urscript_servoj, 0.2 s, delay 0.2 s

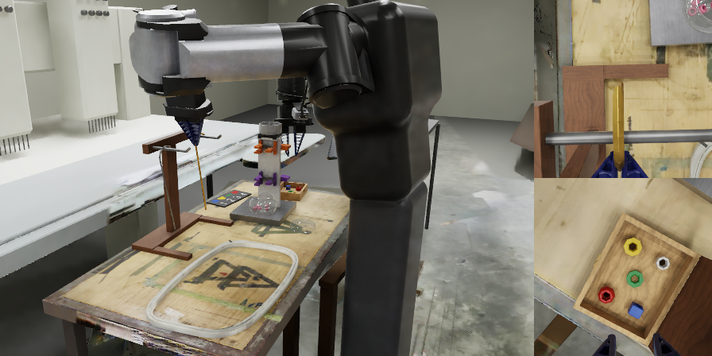R joints -75 -82 75 -106 77 -73 -3, 321 -262 132, -18 19 -97, 72 69 0, 23. L joints -77 65 -51 -102 97 82 114, 393 111 234, 5 -35 -94, -99 -15 0, 5. Camera -344 993 497, 49 -82 -30, -86 -52 0
servoj([-1.3092, -1.4250, 1.3044, -1.8570, 1.3521, -1.2668, -0.0603]) # right
rq_move(198) # right
servoj([-1.3355, 1.1258, -0.8862, -1.7870, 1.6938, 1.4248, 1.9948]) # left
rq_move(243) # left

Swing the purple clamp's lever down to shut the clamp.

servoj([-1.2691, -1.4411, 1.2883, -1.8158, 1.2539, -1.2331, -0.1002]) # right
rq_move(240) # right
servoj([-1.3646, 1.1415, -0.8678, -1.8068, 1.7248, 1.4534, 1.9703]) # left
rq_move(255) # left
